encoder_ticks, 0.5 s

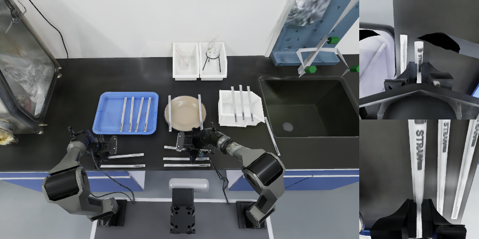R joints 37 104 -60 26 36 -68, 274 -25 54, 11 38 -92, -99 9 -7, 5. L joints 19 91 -45 -8 51 108, 233 356 46, 2 -9 -100, 99 11 1, 6. Camera -82 -7 970, 49 2 -87, 1 -100 -1
2464,3233,1361,2343,2457,1278,5,2269,3082,1541,1962,2627,3275,6

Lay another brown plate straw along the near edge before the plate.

2443,3306,1343,2417,2483,1131,0,2274,3120,1569,1937,2584,3369,0
